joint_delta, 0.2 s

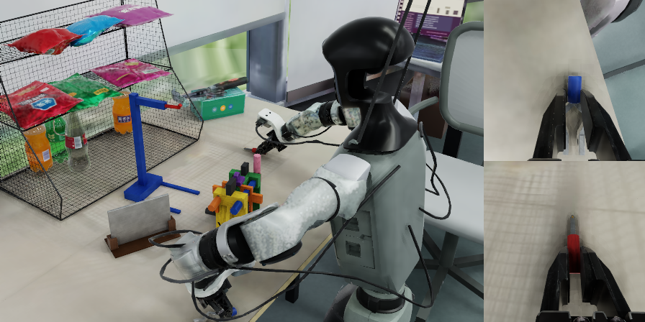R joints -60 -56 66 54 83 17 15, 412 -305 11, 73 4 -68, 6 -100 0, 13. L joints -15 100 -44 2 -14 -36 -56, 142 255 17, -14 -33 -93, -92 38 0, 14. Camera -261 819 710, 48 -73 -49, -84 -55 0

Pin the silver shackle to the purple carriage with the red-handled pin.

R498504501510500503510515 L503502498495500505507515
